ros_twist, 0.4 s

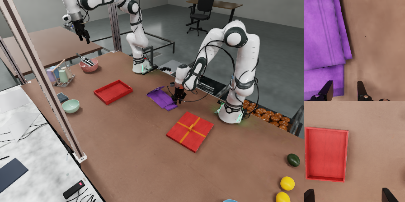R 522 -538 474, -11 -1 -99, 9 -100 0, 90. L 151 143 31, 0 -1 -100, -92 39 0, 36. Camera 1082 759 972, -54 -54 -64, -71 71 0

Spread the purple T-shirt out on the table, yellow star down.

right_twist: {linear: {x: 0.000, y: 0.000, z: 0.000}, angular: {x: 0.00, y: 0.00, z: 0.00}}
right_gripper: {position: 0.090}
left_twist: {linear: {x: 0.000, y: -0.001, z: -0.001}, angular: {x: 0.00, y: 0.00, z: 0.00}}
left_gripper: {position: 0.036}
